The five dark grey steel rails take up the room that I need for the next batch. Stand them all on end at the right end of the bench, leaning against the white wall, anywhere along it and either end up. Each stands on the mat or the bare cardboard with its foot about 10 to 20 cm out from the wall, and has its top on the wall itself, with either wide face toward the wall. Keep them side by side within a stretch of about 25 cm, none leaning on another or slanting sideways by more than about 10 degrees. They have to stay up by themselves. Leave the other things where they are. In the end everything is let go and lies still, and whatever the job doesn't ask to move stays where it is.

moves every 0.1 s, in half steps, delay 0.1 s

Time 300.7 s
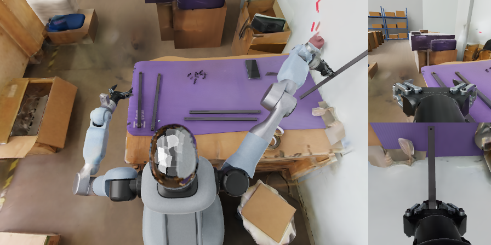C562 R706710434587550504495500600021e592660356 L404748449521531593598501478104e378752293

R512510502
R510510502
R508506503
R509508501
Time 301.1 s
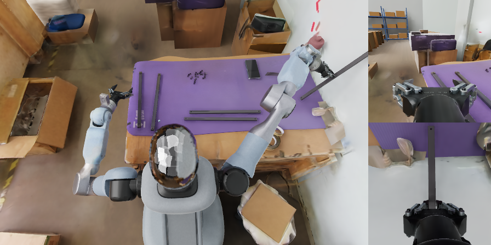C562 R708713434587550504495500600021e593664356 L404748449521531593598501478104e378752293

R510508502
R509508501
R504502500
hold
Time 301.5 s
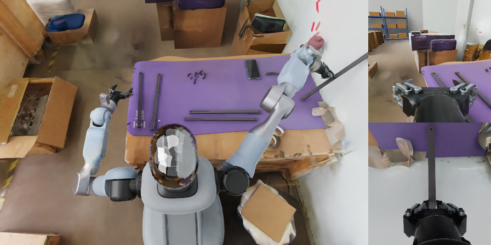C562 R709714434587550504495500600021e594667357 L404748449521531593598501478104e378752293

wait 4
R503504501
R503510501
R502510499
R500514500
R500516500
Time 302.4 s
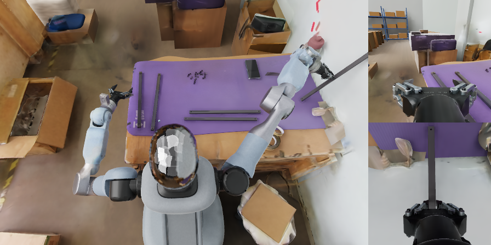C562 R710716434587549505495499600021e594667357 L404748449521531593598501478104e378752293

R500514500
R497514499
R500500500
hold
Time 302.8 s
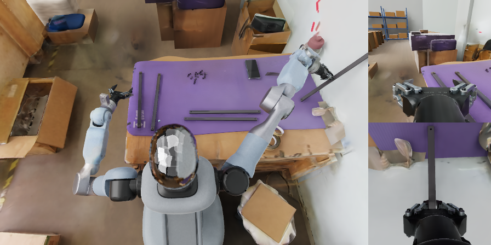C562 R710717434587549505495499600021e594668357 L404748449521531593598501478104e378752293

hold
hold
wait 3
R500502500502500499517
R500502500502500499517
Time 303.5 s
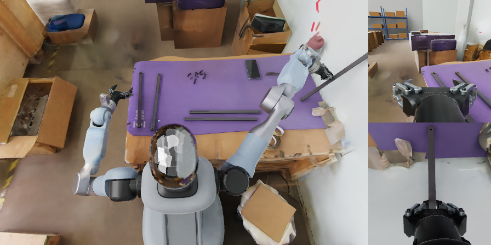C562 R710716434587549505495499600021e594668357 L404748449521531593598501478104e378752293

R500502500500500500514
R500500500499500498505
hold
hold
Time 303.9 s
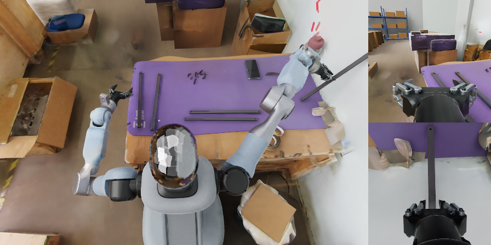C562 R710717434587549505495499600036e594667357 L404748449521531593598501478104e378752293

hold
R492496501
R485492500
R470486500
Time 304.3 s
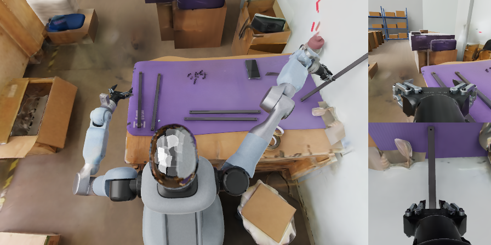C562 R709717434587548505495499600037e594667357 L404748449521531593598501478104e378752293

R457484496499500503500
R443490494499500507500
R437496490499500507500
R432510488498500512509
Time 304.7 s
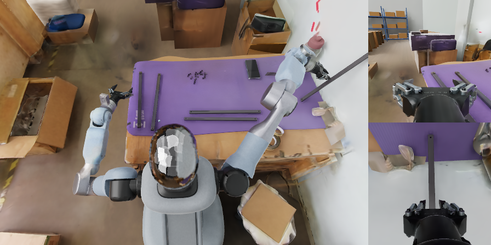C562 R700713433586550505495499600037e591656354 L404748449521531593598501478104e378752293

R431522486500500515509
R433528485501500517507
R430530484499500518500
R428528485499500518500
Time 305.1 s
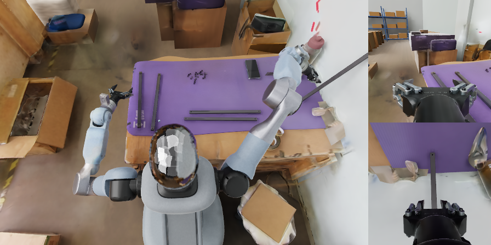C562 R687717430581559504496499600045e589647350 L404748449521531593598501478104e378752293

R429528487499500518500
R431528486501500517500
R431528486500500515500
R428528485498500516500
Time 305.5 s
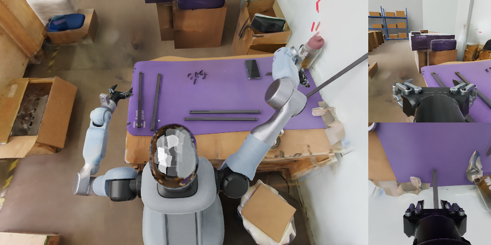C562 R673723427573568504496498600046e589641345 L404748449521531593598501478104e378752293

R429528487499500518500
R431526486501500517500
R430526484501500517500
R429528482499502518500
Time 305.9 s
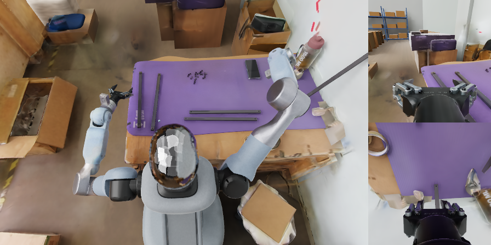C562 R661727425566575504497498600046e588637342 L404748449521531593598501478104e378752293

R432528483499502518500
R433526485499500518500
R432526483499500518500
R430526484501500517500
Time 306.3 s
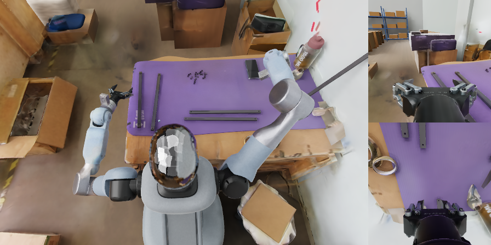C562 R645733421555584502498498600046e589635339 L404748449521531593598501478104e378752293

R430528484501500517500
R430528484499500518500
R430526484499500518500
R432526483500500515500
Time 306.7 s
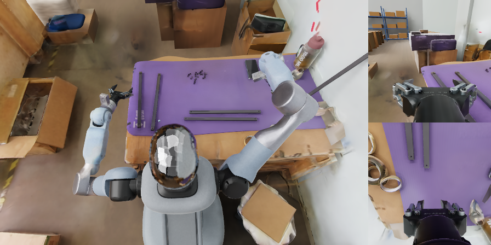C562 R631739418544590502498498600046e591633336 L404748449521531593598501478104e378752293

R432526483500500515500
R430526484499500518500e519506488
R431526486499500518500e521508487
R430526484499500518500
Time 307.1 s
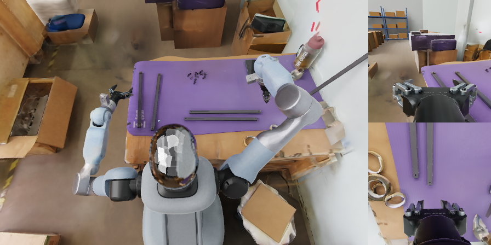C562 R618744415534594502499498600046e594634333 L404748449521531593598501478104e378752293

R430526484501500517500
R430524484501502517500
R429526482499500518500
R430526484501500517500
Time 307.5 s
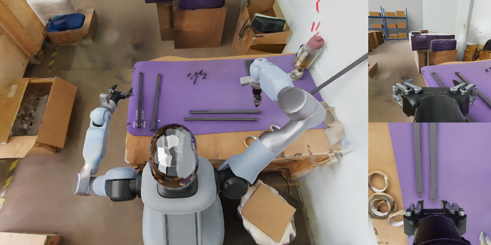C562 R604749411522598502500498600046e596635331 L404748449521531593598501478104e378752293

R430526484501500517500
R430524484499500518500
R432524483498500516500
R432528483498500516500
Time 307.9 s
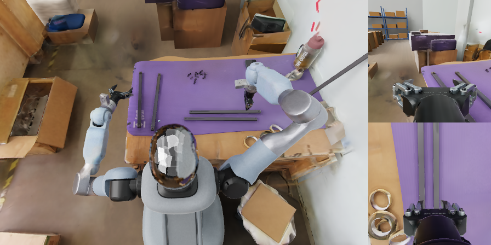C562 R590754409510599502501498600046e599637330 L404748449521531593598501478104e378752293

R429528482499500518500
R431528481499500518500
R430528480498500516500
R459518485499500509500
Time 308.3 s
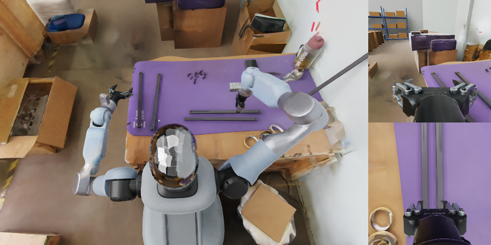C562 R576759406498600502501498600046e602639331 L404748449521531593598501478104e378752293

R464514487499500509500
R459516489500500511500
R456518488498500512500
R475512491498500505500
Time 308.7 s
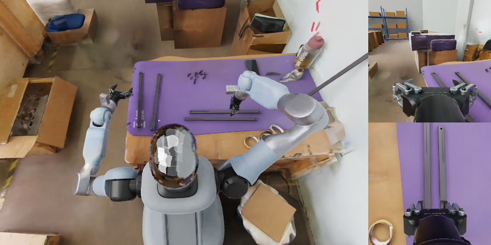C562 R568763404491600502501498600046e603641331 L404748449521531593598501478104e378752293

R480508493500500504500
R476508495501500506500e511512500
R477510492498500505500
R482508493498500505500
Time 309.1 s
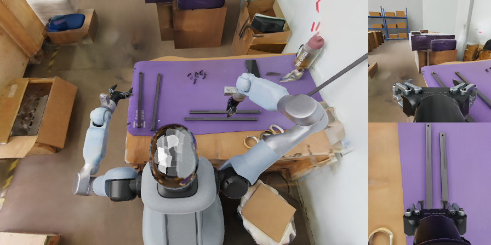C562 R564764403487599502501499600046e604643331 L404748449521531593598501478104e378752293

R482506494
R485506495
R485506495499500503500
R485506495500500504500
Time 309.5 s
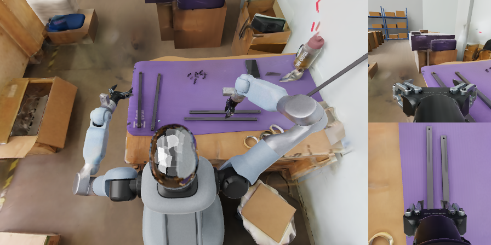C562 R561765402485599501502499600046e605644332 L404748449521531593598501478104e378752293

R487506495
R490504496
R494502496
R497500499
